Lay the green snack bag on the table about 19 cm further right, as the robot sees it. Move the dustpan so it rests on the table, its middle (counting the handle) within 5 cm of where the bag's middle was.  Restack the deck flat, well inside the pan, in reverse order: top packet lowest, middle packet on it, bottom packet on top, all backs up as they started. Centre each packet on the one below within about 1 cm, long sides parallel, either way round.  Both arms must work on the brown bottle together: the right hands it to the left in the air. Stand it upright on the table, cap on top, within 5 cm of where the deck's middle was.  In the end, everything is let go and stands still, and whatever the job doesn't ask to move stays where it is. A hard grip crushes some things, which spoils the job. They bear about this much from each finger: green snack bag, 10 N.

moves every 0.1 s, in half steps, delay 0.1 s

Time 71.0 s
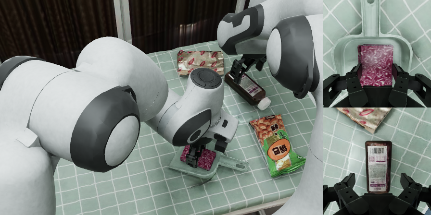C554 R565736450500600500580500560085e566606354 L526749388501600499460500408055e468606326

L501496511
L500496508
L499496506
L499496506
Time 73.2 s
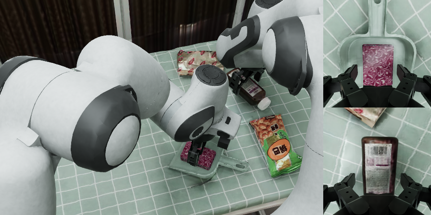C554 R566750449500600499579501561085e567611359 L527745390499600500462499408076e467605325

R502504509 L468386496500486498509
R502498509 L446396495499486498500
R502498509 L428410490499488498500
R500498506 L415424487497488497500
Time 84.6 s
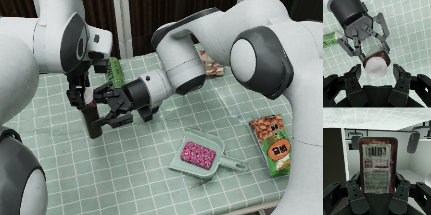C554 R451713397413500451549500413057e554622366 L453693398500600500499500400060e446586287

L499504504
L499500504
L499498504500500500460
L499496504500500500460
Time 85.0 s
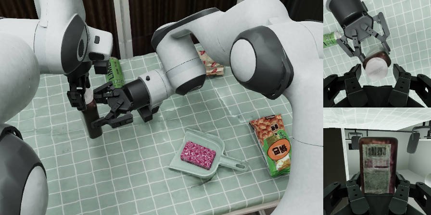C554 R451713397413500451549500413057e554622366 L453694398500600500499500400056e446586287

L499496504500500500460
L499496504500500500460
L500496502498500500462
L500496502498500500462
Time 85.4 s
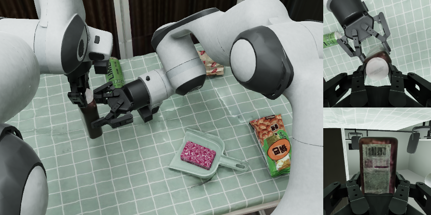C554 R451713397413500451549500413057e554622366 L453694398500600500499500400038e446586288

L500496502498500500462
L500496502
L500496502
L500496502
L500496502
L500496502
L498496501
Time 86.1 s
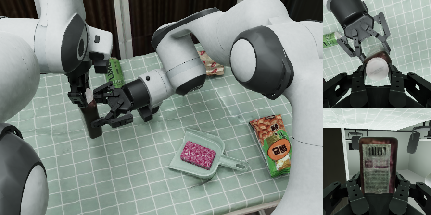C554 R451713398413500451549500413057e554622366 L453694399500600500499500400038e446586288

hold
hold
hold
hold
R500502498500500500528
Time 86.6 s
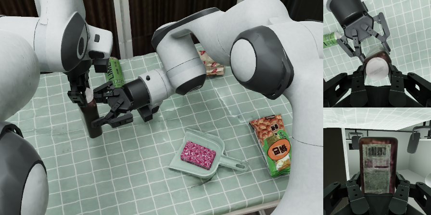C554 R451712398413500451549500413057e554622366 L453694399500600499498499400038e446586288

R500502498500500500528
R500502498500500500528
R500502498500500500520
R518502509500500500512 L501502496
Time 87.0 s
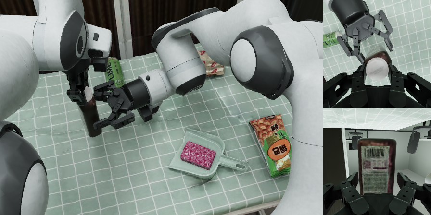C554 R451712398413500451549500413082e555622366 L452693399500600500499500400038e446586288

R538502520 L503502495
R564500533 L489506487
R582496541 L474510479
R584494542 L465512475
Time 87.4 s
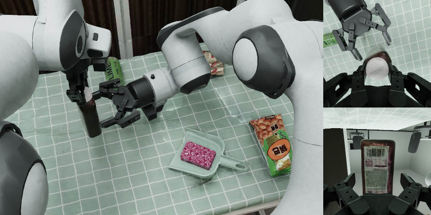C554 R457713401412500453547500412085e557622367 L452693399501600499499499400038e446586288

R584482544 L451530465
R580472543 L444544459
R572466541500494498500 L443554455
R567462537500494498500 L461562465506500501490
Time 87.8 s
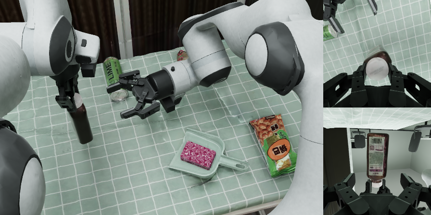C554 R469710408411499454546501411085e562621367 L444698395501600497499497400038e445586288

R560462534501494496500 L479564476506502501490
R551466527499494496500 L494560484508502502490
R540472520499494496500 L500552492506502501490
R533478517499494496500 L501548496505502503490
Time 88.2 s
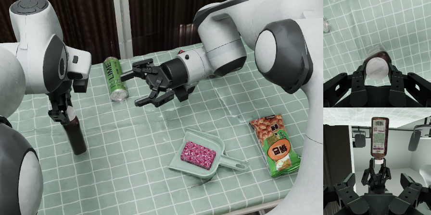C554 R477704412411499454546501411085e566619366 L441706392501600498499498400038e445586290

R528484513499494496500 L500540498
R524488510499494496500 L500536500505502503490
R520490509499494498500 L500528498505502503490
R515494506499494498500 L500526498505502503490
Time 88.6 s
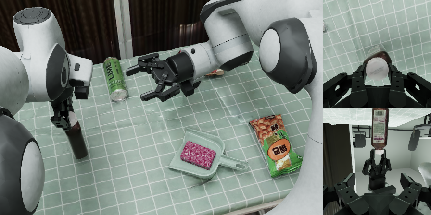C554 R480702414411499454546501411085e567618365 L441711392501600497499497400038e444587292

R512498503499494498500 L500526498505502503490
R508500502499494496500 L500526498505502503490
R506502501499494496500 L500526498
R506502501501494496500 L501520496
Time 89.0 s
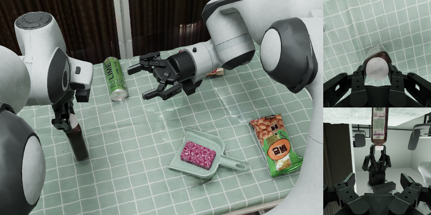C554 R481701414411498454546500411085e567618365 L441714392501600498499498400038e444587294

R506502501501494496500 L501514496
R506500501501494496500 L500510498505502503490
R505500503501494496500 L500506498505502503490
R505500503501494496500 L500506498505502503490
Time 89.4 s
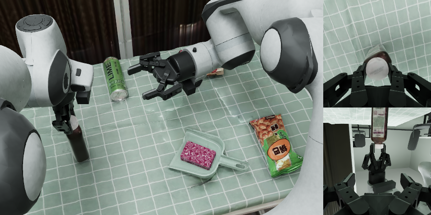C554 R481701414412499453547501412085e567618365 L441715392501600497499497400038e444587295

R505500503501494496500 L500506498505502503490
R506502501499494496500 L500506498505502503490
R506502501499494498500 L500506498505502503490
R504502501 L501506496
R503502503 L501504494
R503502503 L501500494
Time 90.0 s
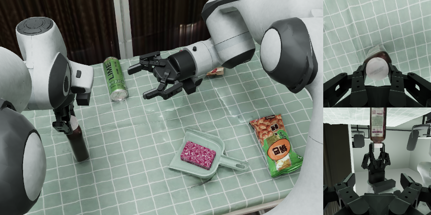C554 R481701414412499452548500412085e567618365 L441716392500600499498499400038e444587295

R503504503 L503498497
R503504503 L500496498
R503504503 L500496498
R503504503 L500494498
R503504503 L500494498
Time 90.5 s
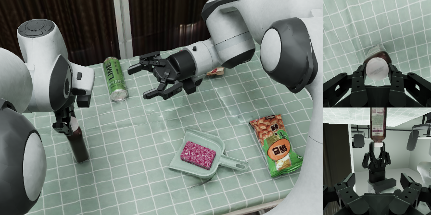C554 R481701414412499452548500412085e567618365 L441716392500600500498500400038e444587295

R503504503 L500494498
R501504504 L500494498
R500504502 L500494498
R500504502 L500494498
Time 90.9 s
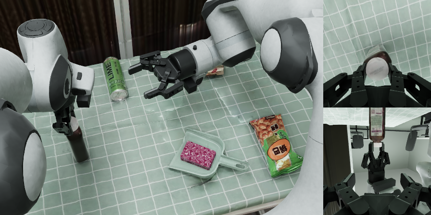C554 R482701414413500451549500413085e567618365 L441716392500600500498500400038e444587295

R500506502 L502496499
R500506502 L502496499
R500506502 L503496497
R500504502 L501498496
R500504502
R500504502
R500504502
L500498498500498500540
L500498498500498500540
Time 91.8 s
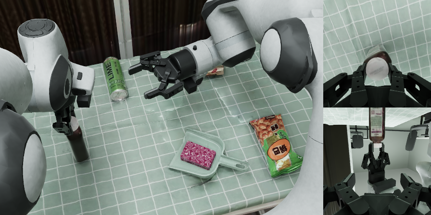C554 R482701414413500451549500413085e567618365 L441716392500600500498500400038e444587294

L500498498500498500540
L500498498500498500539
L500500498500498500530
L500500498500498500521
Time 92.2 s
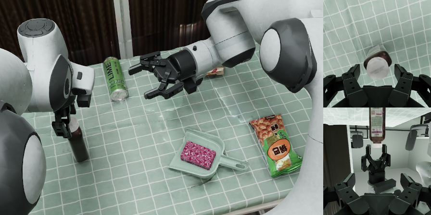C554 R482702414413499451549500413085e567619366 L441715392500600500498500400073e444587294

L500480498498498500512
L500458498
L496422491
L493392486
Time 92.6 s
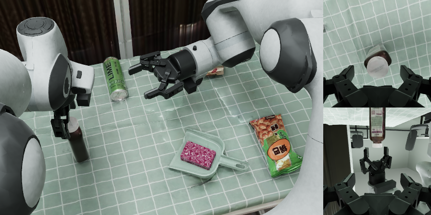C554 R482702414413499451549500413085e567619366 L441712392500600500498500400085e445586290

L483382471
L473384458
L472410456
L471436458
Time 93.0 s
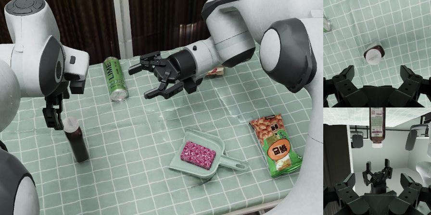C554 R482702414413499451549500413085e567619366 L439696388499600501500501400085e445585280

L481466468
L487490478497504497500
L491500485497506497500
L494504490497506497500
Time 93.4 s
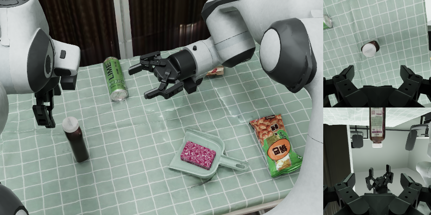C554 R482702414413499451549500413085e567619366 L437691385499600501501501400085e446585273

L494504492497504497500
L493502494
L493500496
L493500496
L493500496
L493500496
L493500496
L493500496
L495500497
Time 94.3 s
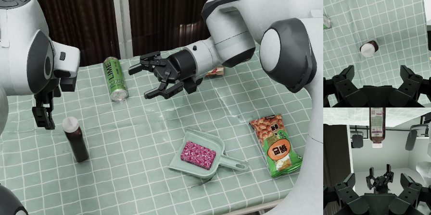C554 R482702414413499451549500413085e567619366 L437692385499600501500501400085e446585273

hold
hold
L504498501
L506498501
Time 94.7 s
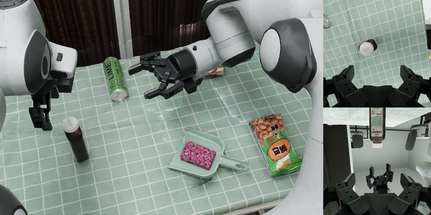C554 R482702414413499451549500413085e567619366 L436692384499600500499500400085e446585273

L505498503
L505498503
L505498503
L505498503
L505498503
L505498503
L503498503
L503498503
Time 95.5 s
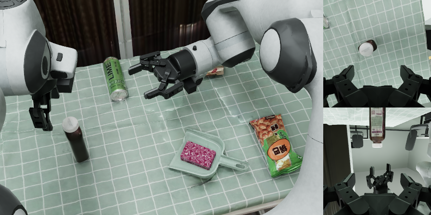C554 R482702414413499451549500413085e567619366 L436692384500600500499500400085e446585273

L501498502
hold
hold
hold
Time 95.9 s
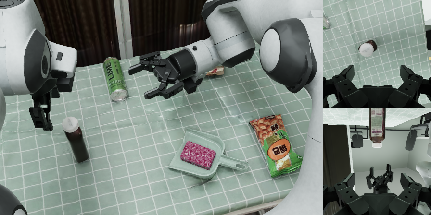C554 R482702414413499451549500413085e567619366 L436692384500600500499500400085e446585273

hold
hold
hold
hold
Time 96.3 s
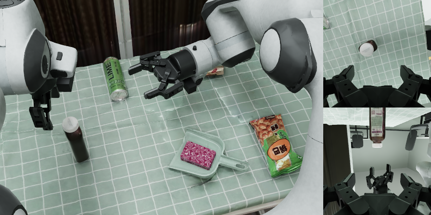C554 R482702414413499451549500413085e567619366 L436692384500600500499500400085e446585273

hold
hold
hold
hold
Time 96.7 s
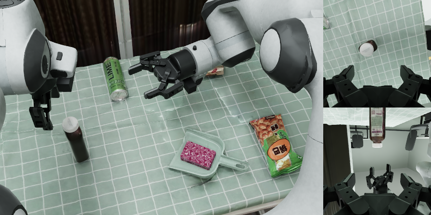C554 R482701414413499451549500413085e567619366 L436692384500600500499500400085e446585273

done
